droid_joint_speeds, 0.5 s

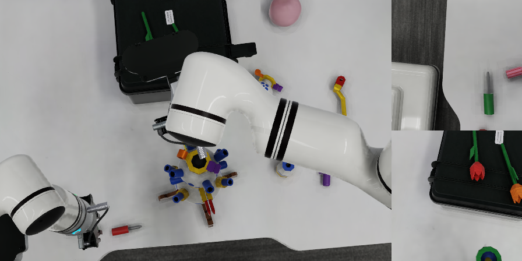R joints 84 111 -132 -57 59 77 54, 393 38 203, 25 7 -97, 28 -96 0, 43. L joints -31 -92 133 95 -48 -80 -151, 241 205 86, -1 -3 -100, 99 14 -1, 25. Camera 160 27 977, 27 -1 -96, -5 -100 0

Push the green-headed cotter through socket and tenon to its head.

[0.00, 0.00, 0.00, 0.00, 0.00, 0.00, 0.00, 0.29, 0.10, -0.06, 0.09, -0.32, 0.08, 0.26, 0.22, 0.61]
